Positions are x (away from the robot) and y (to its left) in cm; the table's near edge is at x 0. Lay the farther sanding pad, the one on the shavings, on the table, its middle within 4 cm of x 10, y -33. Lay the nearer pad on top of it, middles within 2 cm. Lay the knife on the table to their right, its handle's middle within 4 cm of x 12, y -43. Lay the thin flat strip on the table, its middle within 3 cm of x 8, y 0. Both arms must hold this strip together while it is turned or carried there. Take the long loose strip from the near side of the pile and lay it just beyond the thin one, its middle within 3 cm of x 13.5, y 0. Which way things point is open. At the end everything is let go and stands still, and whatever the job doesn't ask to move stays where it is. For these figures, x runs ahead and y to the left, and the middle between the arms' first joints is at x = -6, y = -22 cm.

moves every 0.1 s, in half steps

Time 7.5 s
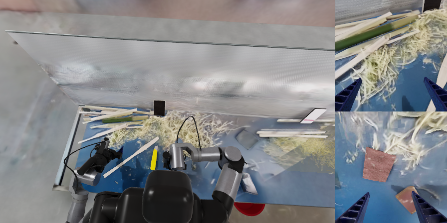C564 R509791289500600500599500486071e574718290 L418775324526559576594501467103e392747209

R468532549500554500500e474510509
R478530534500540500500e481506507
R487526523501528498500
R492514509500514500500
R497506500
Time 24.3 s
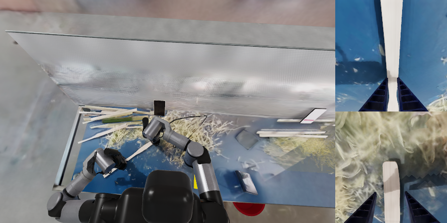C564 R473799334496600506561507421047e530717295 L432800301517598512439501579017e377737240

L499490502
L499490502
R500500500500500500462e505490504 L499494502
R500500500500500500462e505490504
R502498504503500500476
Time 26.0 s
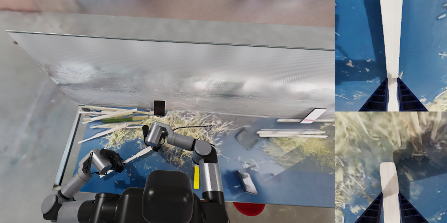C564 R475796324497600504549506413026e540715296 L430795297518598510449501586017e375733238

R513494400498524499490 L488494447496528499490
R512498393496524499490 L489500443496530499490
R510500392496524499490 L489502443496530499490
R507500389498524499490 L489502443496528499490
R506500388498524499490e505534488 L489502443496528499490
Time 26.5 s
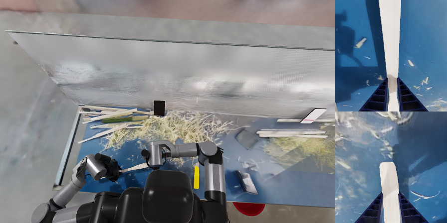C564 R478795294499600502521502402026e547719296 L427794281521598500477504597017e372725229

R503500396497522500490e496536489 L491502447496526499490
R502498401496522499490 L493502451496524499490
R501504421497518497490 L493506462497522500490
R500510436498514499490 L495512472497518500490
R502516462500506500490 L499516483500510500490
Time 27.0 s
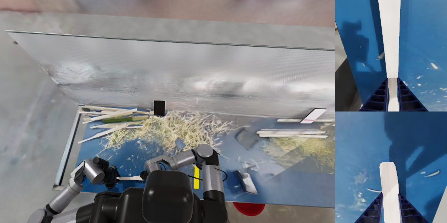C564 R478797274500600500502500400026e545726293 L426795272521598494497507600017e371722223

R502520480e496492505 L499520489
R501518490e498484506 L500518494
R503514497 L501516498
R503510497 L500512500
R501508498 L499510502
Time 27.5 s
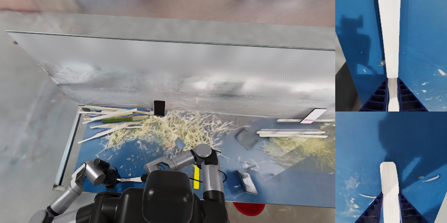C564 R478800272500600501503501400026e544725294 L426799270521598494498507600017e372723222

R501506498 L499508502
R501506498 L499508502
R501504498498500499518 L499506502500500500517
R501502498498500499518 L500504500500500500517
R501500498500500500513 L500502500500500500512
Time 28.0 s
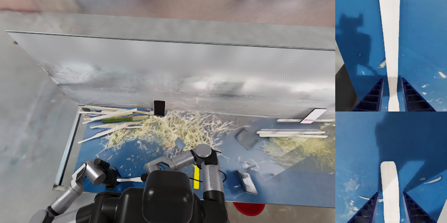C564 R478801273500600500502500400041e544725294 L425800271521598494497507600031e372724222

hold
hold
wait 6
R500480500 L500472500
R500458500 L500446500
R518438516499492502500 L478442540500494506500
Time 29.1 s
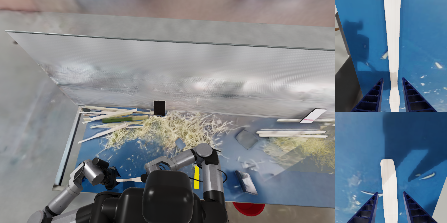C564 R480795272501600500504500400042e546722294 L425793271521598493497508600032e371721224

R540430530499486502500 L461450575501490511500
R560446550502480501500 L447472605504488514505
R573466556502474501500e589454499 L445492611501486514505
R580476560502476501500e594458490 L443500610498484514505
R580474560502476501500 L445498611499486513500
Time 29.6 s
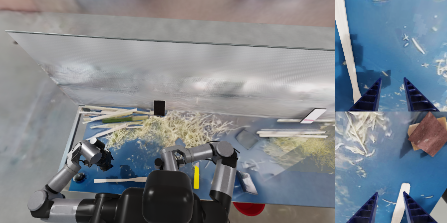C564 R498785286500600500526500403042e566711294 L412789298509599495484506599038e370717245

R579474556500476500500 L443498613501486514500
R577476557499476502500 L443498613501486514500e523496586
R563480550499482502500 L445500611499486513506e530496587
R551484539500488500500 L441498613500484516506
R533488526500492500500 L445502611500484516506
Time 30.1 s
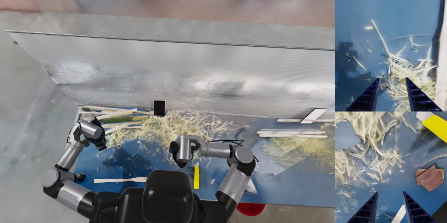C564 R515780298501600500544500410042e582705288 L396789327496600496472503596045e378718268

R523492520502496501500 L446504610501484514500
R509496508 L453514592499484510500
L462524576499486510500
R496498499 L475524550499490507500
L485520529499494504500e530490532
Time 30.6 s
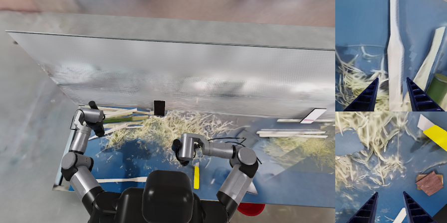C564 R518779300501600501545500411042e584704287 L387794347488599495462500592047e391719285

L491510513e514490515
hold
hold
hold
L494510495
L489520491500502500500
